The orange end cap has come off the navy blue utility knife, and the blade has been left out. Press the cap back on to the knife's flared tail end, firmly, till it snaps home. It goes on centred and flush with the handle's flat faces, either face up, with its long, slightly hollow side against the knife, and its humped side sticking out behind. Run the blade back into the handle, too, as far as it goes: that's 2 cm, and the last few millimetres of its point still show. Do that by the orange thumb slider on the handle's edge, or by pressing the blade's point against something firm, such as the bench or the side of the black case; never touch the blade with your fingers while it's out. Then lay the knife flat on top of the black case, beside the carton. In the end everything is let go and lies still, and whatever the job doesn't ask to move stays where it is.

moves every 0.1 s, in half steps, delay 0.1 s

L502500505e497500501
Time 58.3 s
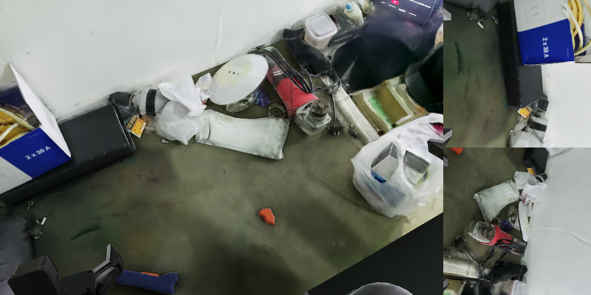C564 R591629323438560551565503576106e619643234 L435660273476558578595498531107e471654163

L506496516505506498500e494502504
L513492533510514498500e486502507
L520490547512518497500e477502511
L528486562515524496500e467504518
L534480569518532495500e460504523
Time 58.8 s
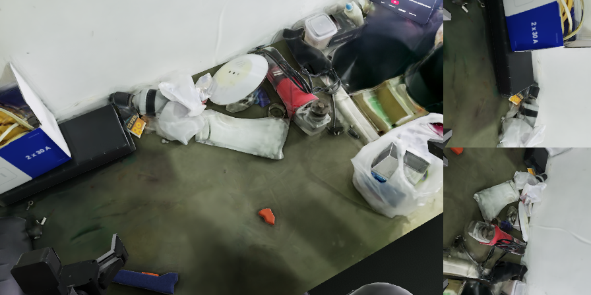C564 R591629323438560551565503576106e619643234 L439658281486553584598494520107e468654165

L539478572519538498500e458502524
L546478571521540501500e453500524
L555478566521546501500e450498525
L562484556519552502500e446496530
L560488546517554506500e443492533
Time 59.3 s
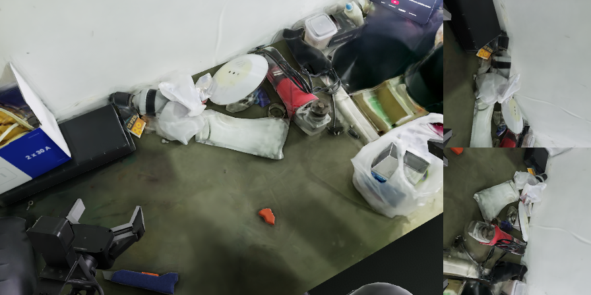C564 R591629323438560551565503576106e619643234 L452652298520536591598492481107e457654171

L561500529515556511500e442488530
L558510514513558515500e442484530
L553522496508562517500e442482530
L541536479504562520500e442478530
L528546465502562523500e443476526
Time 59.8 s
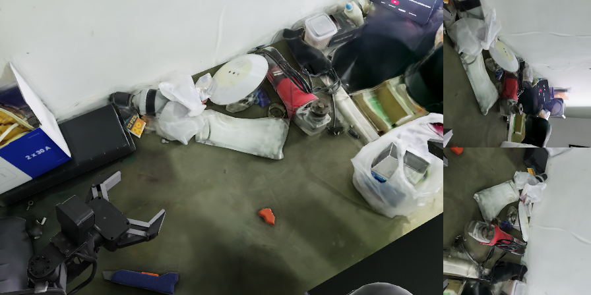C564 R591629323438560551565503576106e619643234 L469654300566531568570509429107e441650178

L513558449497560525500e446474525
L498562439493558528500e449472523
L479566432491554529500e452470522
L464566427487552527500e456470519
L452562424484546528500e461472517
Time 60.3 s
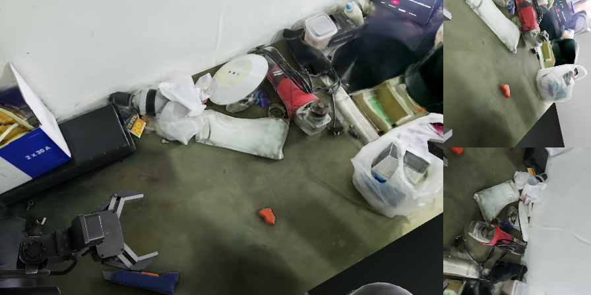C564 R591629323438560551565503576106e619643234 L468669283582552525521514403107e429643184

L444556427485542526500e465472512
L441546432486536524500e471474510
L441538441485530522500e476478509
L448528451488524516500e481482507
L460520463491516514500e487486505
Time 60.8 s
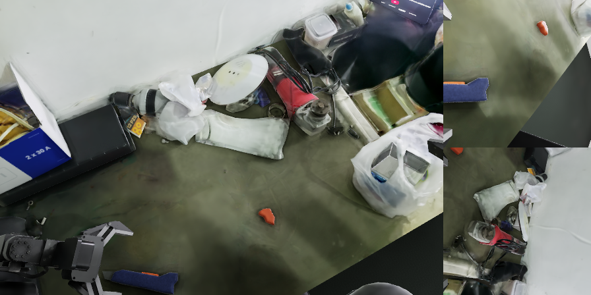C564 R591629323438560551565503576106e619643234 L454680266573568493488503401107e423637186

L475512479494510508500e491492500
L490504493e496496503
hold
hold
hold
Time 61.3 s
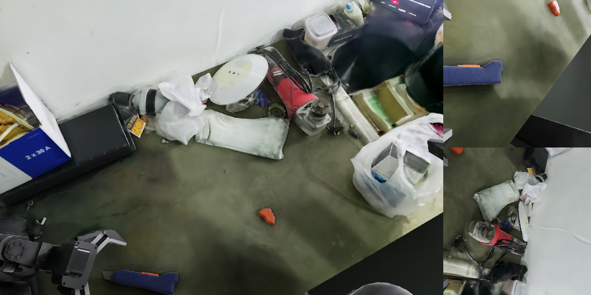C564 R591629323438560551565504576106e619643235 L451682264570571488483500401107e421636187

hold
R495502502500498500500e501500503
R483508508501490498500e500500509
R464514516502480496500e500502520
R443522522502472496500e501502531
R424530524500462496500e502502538
R408538521501454494500e501500545
R393544516503448493500e499500548
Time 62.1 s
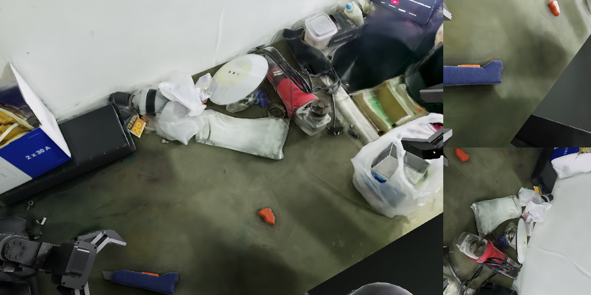C564 R578634327430562536546500589106e619644241 L451682264570571488483500401107e421636187

R385552505503444493500e498498550
R381560495503442493500e498496552
R381566481503440493500e498494552
R383572467502438492500e497492554
R393578454502438492500e498490552
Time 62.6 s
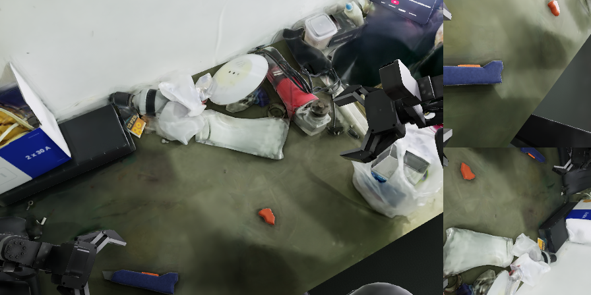C564 R546651325426567497491495599106e619642254 L451682264570571488483500401107e421636187

R406580442501442494500e497490547
R423582433498444495500e498488541
R442582426498448495500e500488538
R459578428498454495500e502486534
R473572430496458494500e502488529
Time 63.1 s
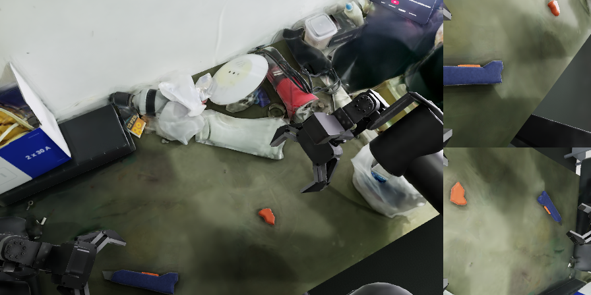C564 R529669310437570466449495586106e619640263 L451682264570571488483500401107e421636187

R487562439496466494500e501488527
R495550449495472496500e502490519
R501538461497480496500e500492513
R502522477498488499500e501496507
R500510491e501498503
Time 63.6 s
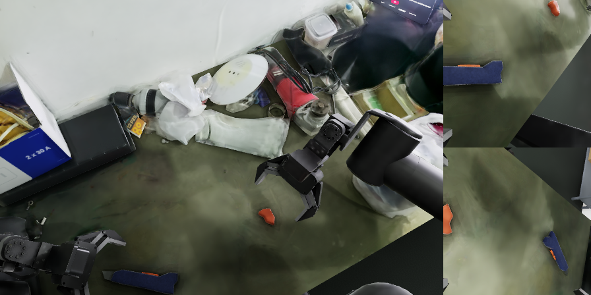C564 R527682297450571450429500570106e619638268 L451682264570571488483500401107e421636187

hold
hold
hold
hold
R499510497500502500472 L501512498500500500462
R498522495500504500472 L499522497500500500462
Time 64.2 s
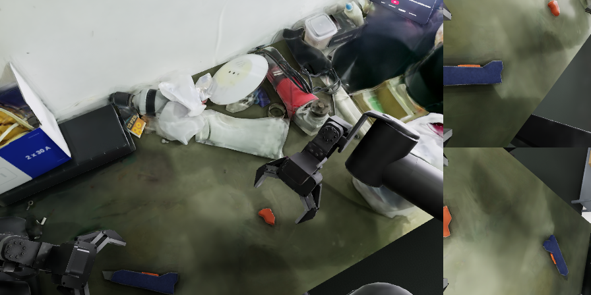C564 R527683296450570449428499569104e619638269 L451682264570571488483500401103e421636187

R497528492501504498478 L501526498500500500470e487486505
R496526489498502499494 L503526499500500500489e481480507
R497516492 L498516499
R498516495498502499486e504496502 L503514499500500500481
R498518495500502500486e503496504 L504514502501500498481
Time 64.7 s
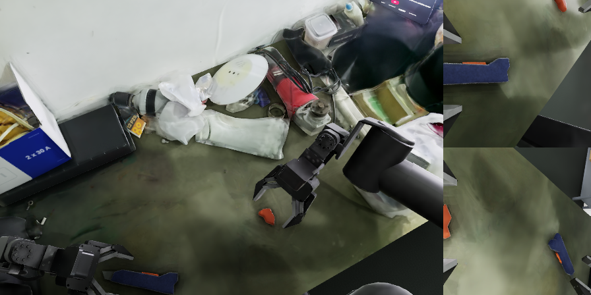C564 R526688295449570450430500571075e619639267 L451687263569571488483500402064e419633188

R500518496501500498489 L504518500500500500487e488486507
R498516495 L506516501e483482508
R497510496 L499510497
R497508496 L503510499
R496510498 L504510500
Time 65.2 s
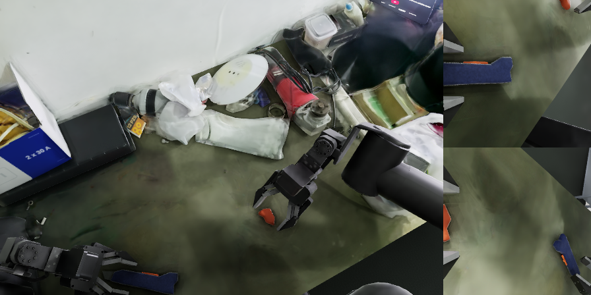C564 R526691294450571451430500571064e619638268 L452690263569571487482500402051e417632189

R496510498 L504512500
R496508498 L506510501e492490507
R496508498 L506510501e490488506
R497508496 L500508500
R499506497 L502506501
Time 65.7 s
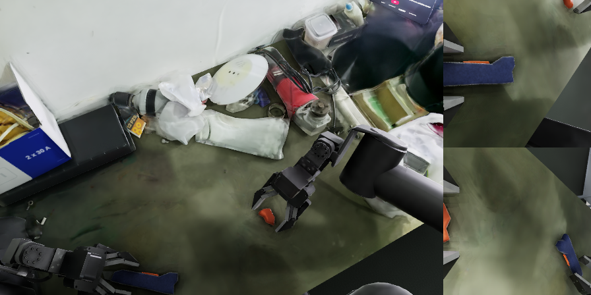C564 R525693294450571451430500571064e618639267 L452693263569571487483500402051e416631190

R498504499499500502460 L502504501501500498460
R498502499499500502460 L504502502501500498460
R498502499500500500460 L504502502500500500460
R498500499500500500460 L504500502500500500476
R498500499500500500460 L504500502500500500476
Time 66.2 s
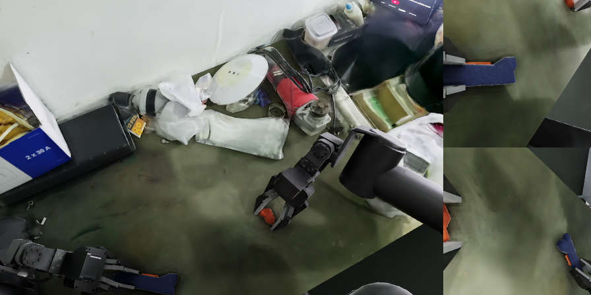C564 R525694294449571451430500571044e618639267 L452693263570571487483500402025e416631190

R500500500500500500460 L504500502500500500476
R500488500 L502486501
R500474500 L502474501
R502480501 L498480499
R503494499 L497492501e491488500
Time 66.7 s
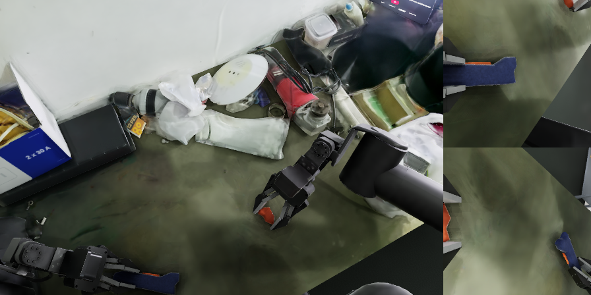C564 R524690294449571451430499571044e618639267 L453690263570571487482500402025e416630189

R504500497 Le493490501
L496498500
hold
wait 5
R485492499500508500490 L511490510500490500490
R471482500500516500490 L523482517500480500490
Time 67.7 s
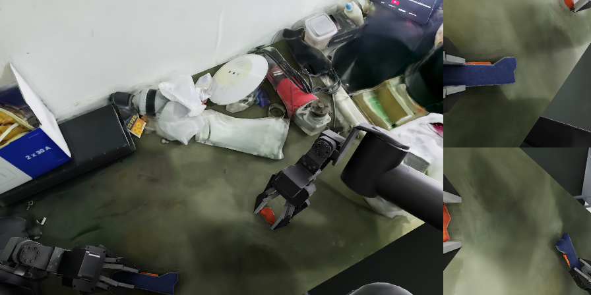C564 R524690294449571452432500573044e618639267 L453689264570571490486499401025e414628188

R457474497502520501490 L535474519500474500490
R452470495502524501490 L541472521500472500490
R448468493501524503490 L543468522501472498490
R450468494499524502490 L543470522501472498490
R449468496499524502490 L543470522500470500490
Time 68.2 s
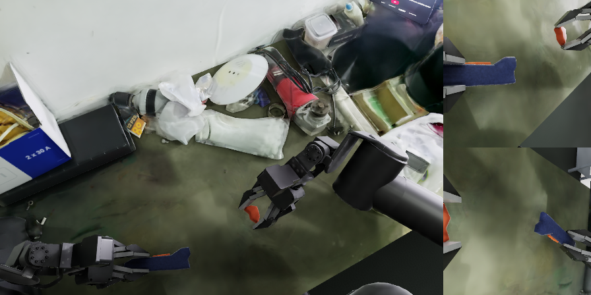C564 R514684294441571463447500585044e616642264 L461683270570571507510500400025e413626184

R447466495501524503490 L543468522500470500490
R447466495501524503490 L543468522500472500490
R447464495501524503490 L543468522500472500490
R450466489501516503490 L543468521501480498490
R454466485501510503490 L545470517501488498490
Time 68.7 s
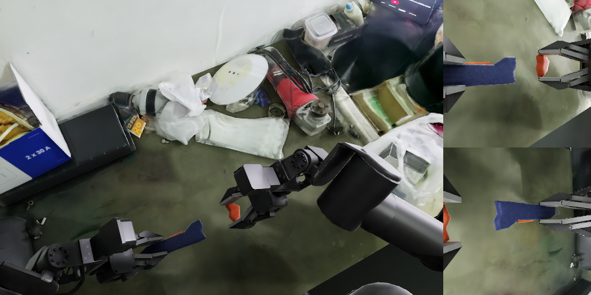C564 R503677293434571476467500594044e609647261 L470676277565571525536500407025e413626181

R471480491 L528482511
R486490496 L514488504
R496498503
R496498503
R496498503
hold
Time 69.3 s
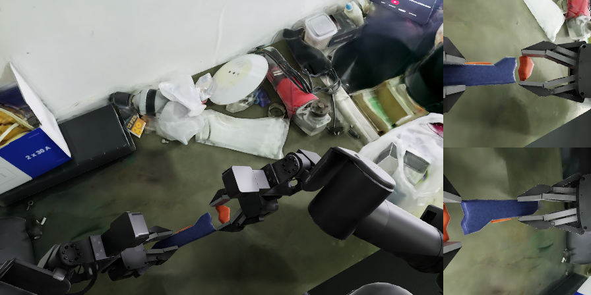C564 R498674291432571479470500595044e604649261 L474673279565571528540500408025e414628183

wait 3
R498500495
R494500488
R496500489
R493500492
R490500493
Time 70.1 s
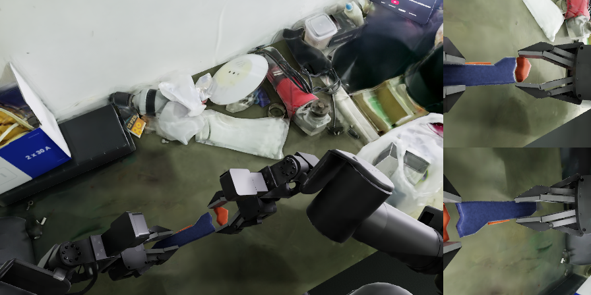C564 R497674290432571479470500595044e604650261 L474673279565571528540500408025e414628183

R492498494
R493498497
R491498496
R490500493
R491500491
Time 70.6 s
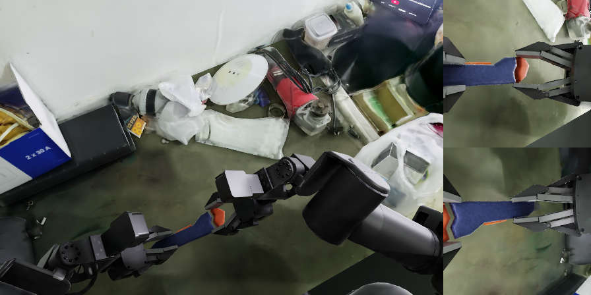C564 R495674290432571480471499596044e602650262 L474673279564571528540500409025e414628183

R492498489
R490498489
R488498488 L504498500
R489498486 L504498500
R489496486 L507498499
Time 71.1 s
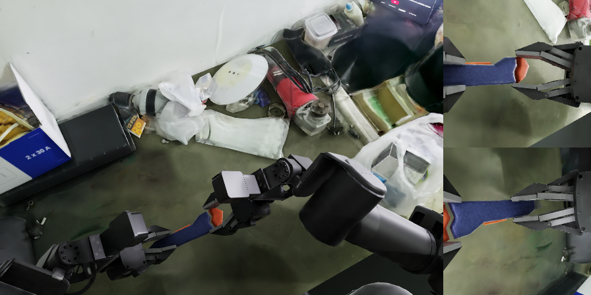C564 R494674290433571481472499596044e601650262 L473673279564572529541500409025e414628183

R488496483 L507496499
R488496483 L508496497
R488496483 L510496498
R489496481 L510496498
R489496481 L510496498
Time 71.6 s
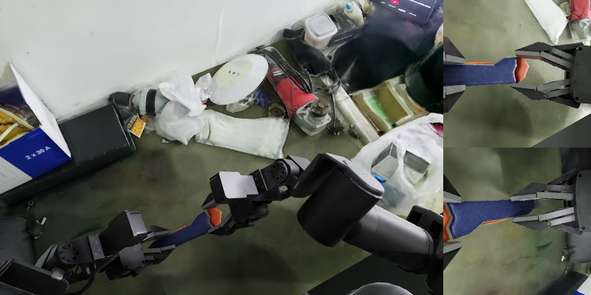C564 R493674289433572481472499596044e600651262 L473673279563572529541500409025e414627183

R488496483 L510496498
R489496486 L510496498
R487494485 L510496498
R488494483 L510498498
R486494482 L510496498
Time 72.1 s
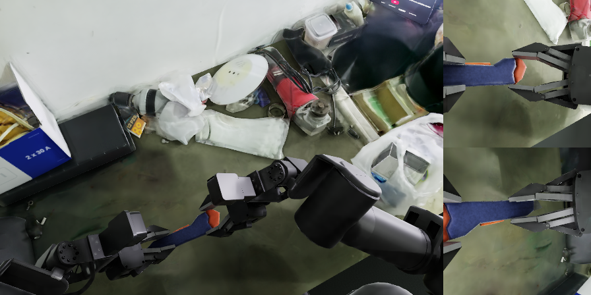C564 R493675289433572481472499596044e599651262 L473673279563572529541500409025e414627183

R488494483498496504490 L512496497
R489494481498494504490 L512496497
R491494482498494504490 L512496497
R491494482498494504490 L512496497
R491494482496496503490 L512496497
R491494482496496503490 L512496497
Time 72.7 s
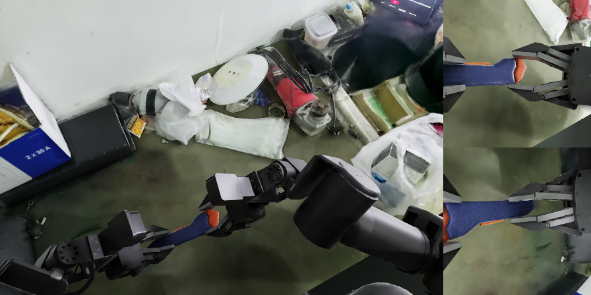C564 R492675289433572481472499596044e599651262 L472673279563572529541500409025e414627183

R491492482498494504490 L512496497
R491492482498494504490 L512496497
R491492482498494504490 L512496497
R491492482498494504490 L498496490
R491492482498494504490 L483496481
R493496486 L487498485499502497522
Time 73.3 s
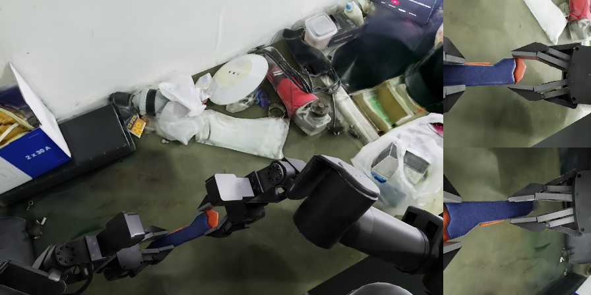C564 R491674288433571480471499596044e599651262 L472673278564571529541501409025e414627182

R499498493 L494502493498502499522
L496502498498500499520
L496502498500500500506
hold
L496504498
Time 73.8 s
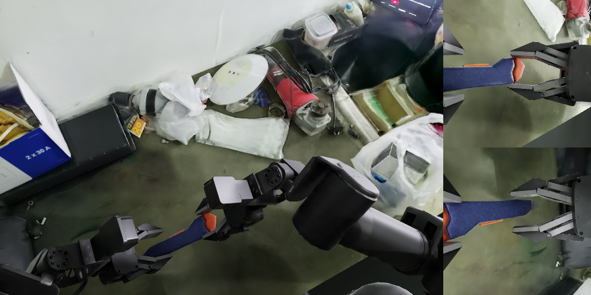C564 R491674287432570479470500595044e599651262 L471672277565570528539500408046e413625180

L498504499
L496480498499500502508
L496456498500500500508
L471436491502500501508
L446432479
L428438470
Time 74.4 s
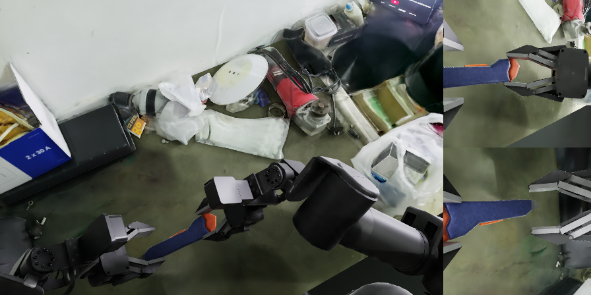C564 R491674287432570479470500595044e599651262 L467664275565571528540499408055e411620178

L423446466
L421450467
L421452467
L436464472
L450476479
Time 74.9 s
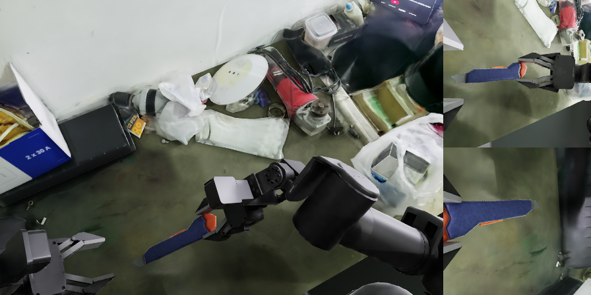C564 R491674287432570479470500595044e599651262 L449650267565570528540500408056e405598168

L475490488
L488498497
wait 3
R497502501e498500499
R493502501499502502490e497502501
R486502502501504503490e496502500
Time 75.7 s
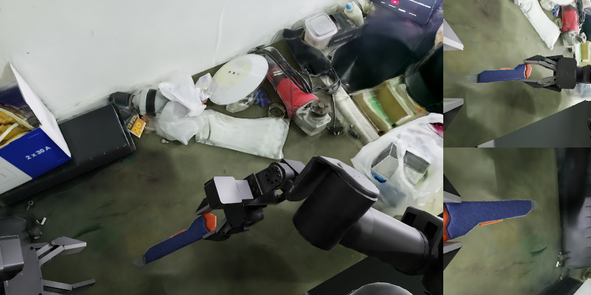C564 R491674287432570479470500595044e599651262 L444648265565571528540500408056e404587167

R478502505502504505490e493502501
R471502506503506508490e491504500
R465500508505508509490e488504501
R460500505504508511490e486504502
R455498507503510512490e484504501
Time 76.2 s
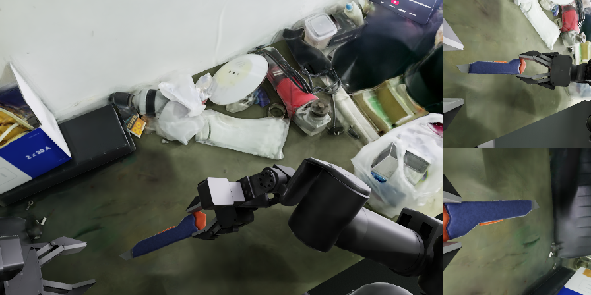C564 R484674288427566484476496597044e597652262 L444648265565571528540500408056e404587167

R453500511503512512490e481504502
R448498511502514514490e481504502
R447496510502516514490e479504501
R448494511500518513490e479504503
R447494513499520515490e477504502
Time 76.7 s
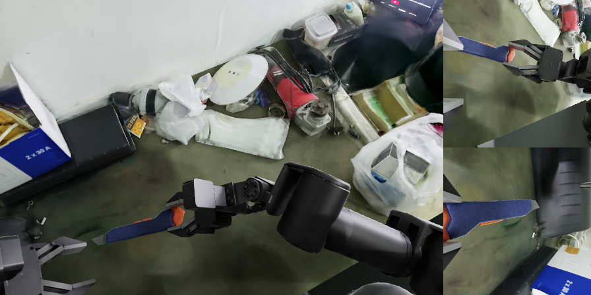C564 R472674291418557496490492599044e593653262 L444648265565571528540500408056e404587167

R448494515500522513490e477504502
R451496514498524513490e475504501
R453494515498526513490e475504501
R458496518497528512490e475504501
R464498516495528511490e475504501
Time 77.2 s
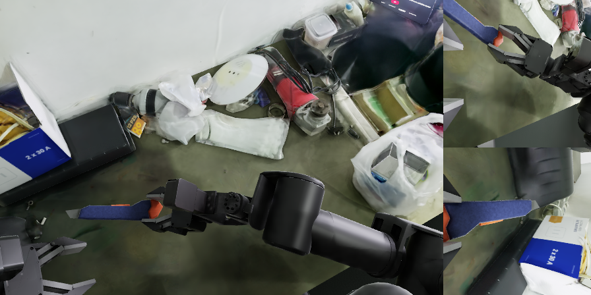C564 R461673295413547515513494599044e588654262 L444648265565571528540500408056e404587167

R469500519494528508490e474502503
R474504518493530506490e474502503
R478506518492532503490e472502502
R486512516491530500490e474502503
R491514514492530498490e477502502
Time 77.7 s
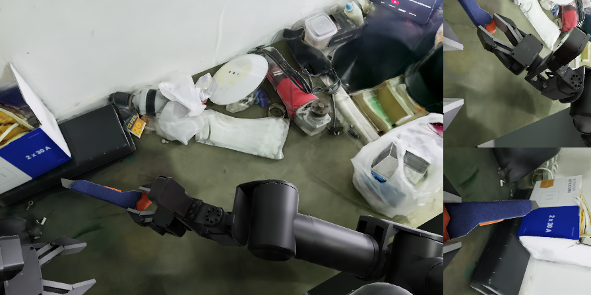C564 R455674300418545536541502591044e582655262 L444648265565571528540500408056e404587167

R496516514493530497490e477500502
R500518509491530496490e475500501
R506522507490528493490e477500502
R509524504491526491490e477500502
R512522503492526489490e477500502
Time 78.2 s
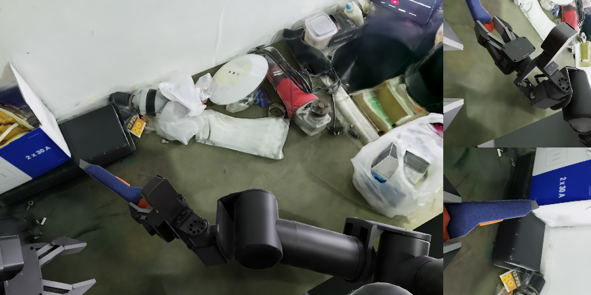C564 R456680303433552553565507576044e577655263 L444648265565571528540500408056e404587167

R515522501492524489490e479500501
R514520498493522488490e481500502
R517520497493520488490e481498502
R513516495494516490490e484498501
R515516496496514489490e488498501
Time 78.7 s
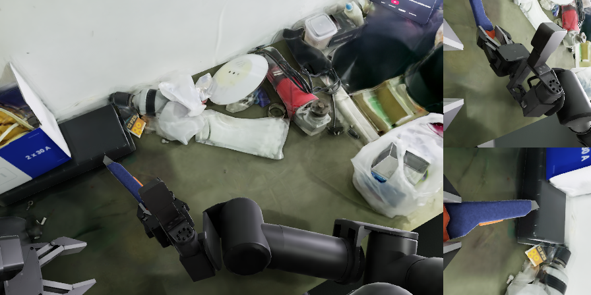C564 R461686303451563560580504560044e572655263 L444648265565571528540500408056e404587167

R513512495496512489490e488498501
R509508495497510492490e490498502
R505504498498508495490e493500501
R504502497e497500501
Re499500502
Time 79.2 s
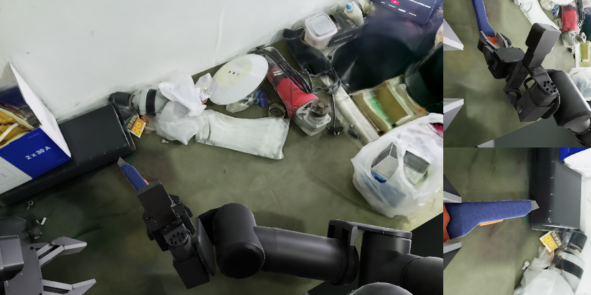C564 R464689302461568562585500553044e570655263 L444648265565571528540500408056e404587167

hold
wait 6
R492502507498502499490
R487502514497504496490
R482500518495506496490
R483500521495506496490
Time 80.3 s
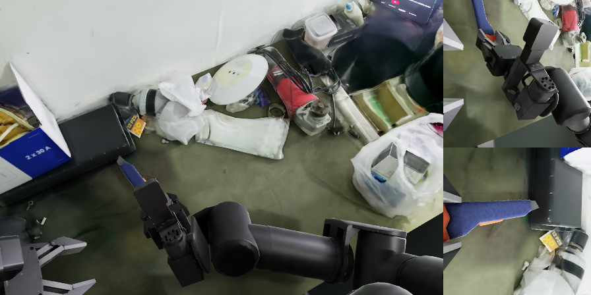C564 R462689304464570562586500551044e567654264 L444648265565571528540500408056e404587167

R483500521e478486532
R484500519e486484538
R484496524
R485498522
R488498516
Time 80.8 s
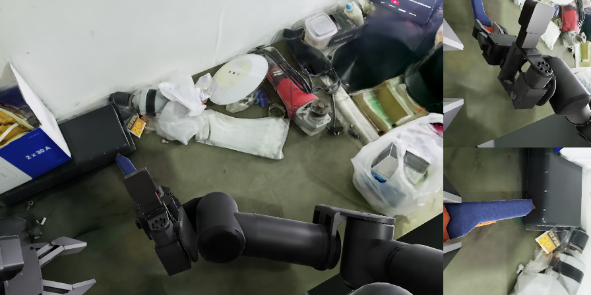C564 R459689308466571561587499549044e562651269 L444648265565571528540500408056e404587167

R490498515
R490496513e493486528
R489494515e494484532
R493494514
R497496507
